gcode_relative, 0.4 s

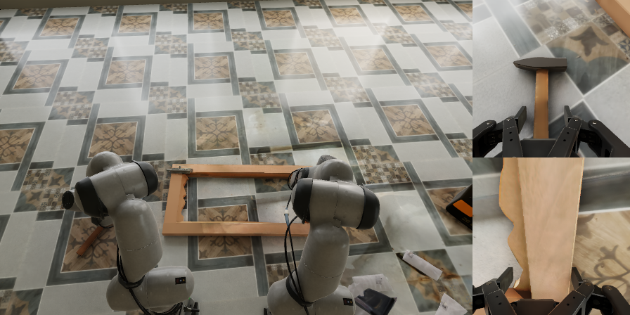R 441 -364 22, -25 -2 -97, 7 -100 0, 89. L 423 576 12, 41 -19 -89, -39 -92 2, 62. Camera -115 -12 1288, 55 3 -83, 8 -100 2

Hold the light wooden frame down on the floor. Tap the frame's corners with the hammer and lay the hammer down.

T1 G91 G1 X-0.3 Y0.2 Z0.2 A0.0 B0.0 C0.0 S49.2
T2 G91 G1 X-0.2 Y0.5 Z0.5 A-0.1 B-0.1 C0.2 S22.1
